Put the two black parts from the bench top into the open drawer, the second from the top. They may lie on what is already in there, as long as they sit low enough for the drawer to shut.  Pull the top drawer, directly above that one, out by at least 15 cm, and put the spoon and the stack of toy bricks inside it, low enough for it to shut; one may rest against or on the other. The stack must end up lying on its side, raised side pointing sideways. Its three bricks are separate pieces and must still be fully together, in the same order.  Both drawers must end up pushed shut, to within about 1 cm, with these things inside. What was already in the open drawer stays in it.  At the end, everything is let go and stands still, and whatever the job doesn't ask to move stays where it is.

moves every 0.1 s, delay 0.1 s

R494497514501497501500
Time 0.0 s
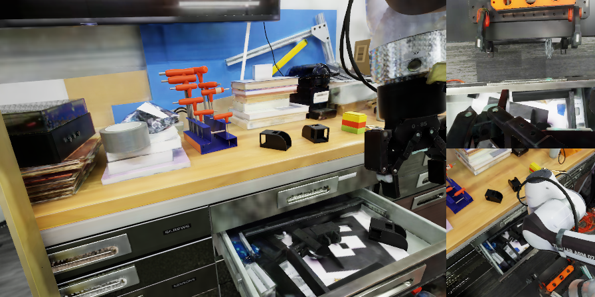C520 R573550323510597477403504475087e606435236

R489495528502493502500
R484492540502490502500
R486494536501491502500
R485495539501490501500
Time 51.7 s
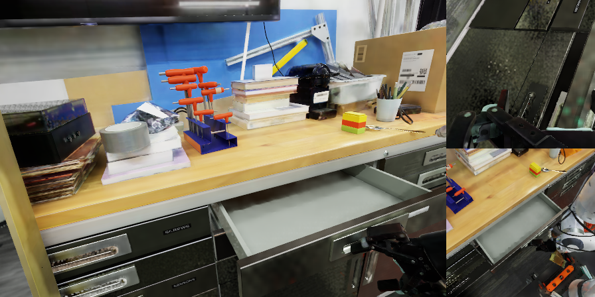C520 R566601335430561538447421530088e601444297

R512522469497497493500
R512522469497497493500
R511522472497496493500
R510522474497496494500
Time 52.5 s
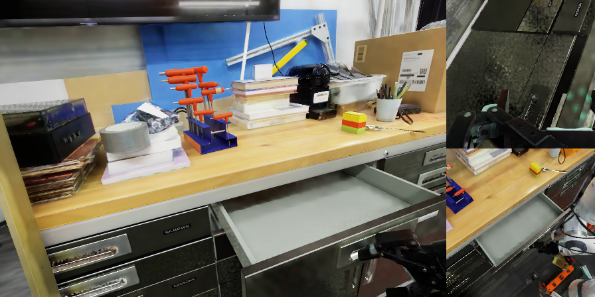C520 R567601331430561538447421530088e602444296

R509522479497496494500
R509522479497496494500
R507513481497496494500
R505504483497496494500
R508496482495497494500
R510489482494497494500
R515484482492498495500
R518479486492499496500
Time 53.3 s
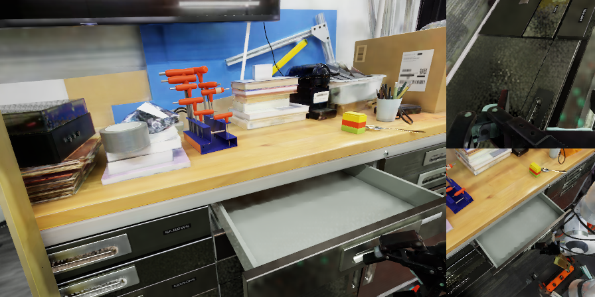C520 R569600327431565533444424533088e602442292

R525460498489502498500
R533442511486504500500
R539426522484505500500
R530437522490506499500e507482404
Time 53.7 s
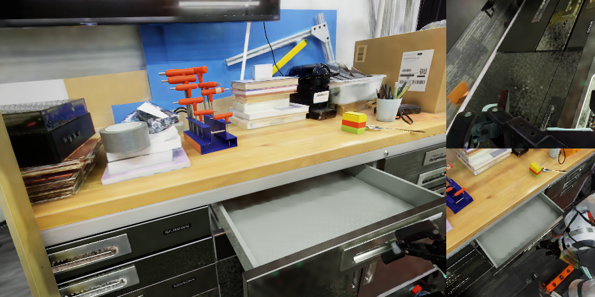C520 R576594324432571519442432544088e604437279

R531434521489506499500e502490407
R531434521487507497500
R532429526486509495500
R525432539491512490500
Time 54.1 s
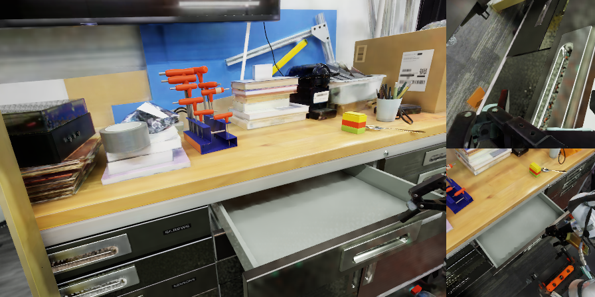C520 R586577329435575510442442557088e605433256

R518437548496513485500
R508446551499513481500
R505454552502513478500
R504460552503513477500
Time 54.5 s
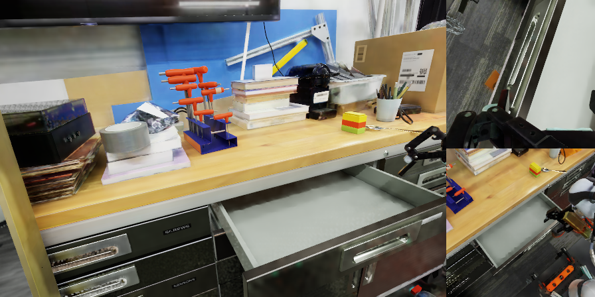C520 R592561343449585512442455568088e601434243

R505463552504513476500
R506464553504513477500
R507464554504513477500
R506466552503513478500
